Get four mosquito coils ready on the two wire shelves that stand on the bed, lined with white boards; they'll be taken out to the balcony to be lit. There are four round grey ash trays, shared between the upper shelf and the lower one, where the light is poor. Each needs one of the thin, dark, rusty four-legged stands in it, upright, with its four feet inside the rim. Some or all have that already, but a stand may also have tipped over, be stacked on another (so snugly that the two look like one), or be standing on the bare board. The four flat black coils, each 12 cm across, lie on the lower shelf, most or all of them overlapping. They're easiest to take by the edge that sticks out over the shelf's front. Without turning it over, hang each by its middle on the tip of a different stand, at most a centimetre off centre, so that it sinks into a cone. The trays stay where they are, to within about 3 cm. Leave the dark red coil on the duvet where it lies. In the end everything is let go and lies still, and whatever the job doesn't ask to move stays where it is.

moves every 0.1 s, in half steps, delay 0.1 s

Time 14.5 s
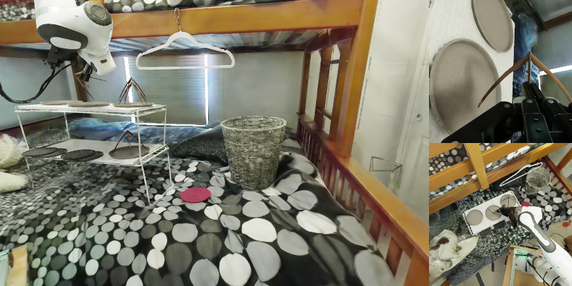C518 R375504479443546568511422562004e381447323

R500500500460518543496
R502502500460518543496
R502506498460518543496
R502510498460520543496
R504514498460520543496
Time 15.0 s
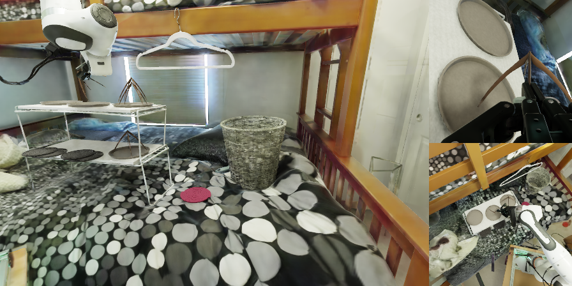C518 R376504479441545567537442572004e381447325

R502516500460520545496
R502516500460518545496
R502514500462520547496
R502512500464520545496
R502510500464518545496
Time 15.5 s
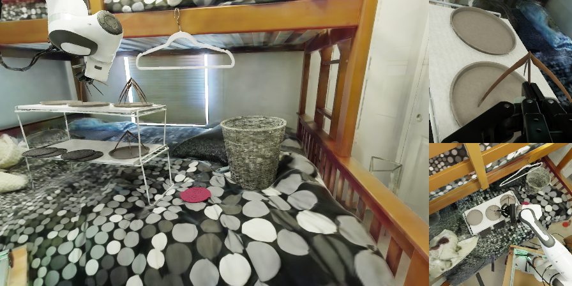C518 R377509479439545565558469575004e382448327

R500506498471514536496
R500506498471514536496
R500506498471514538496
R498504498473512536496
R500504498475510530496
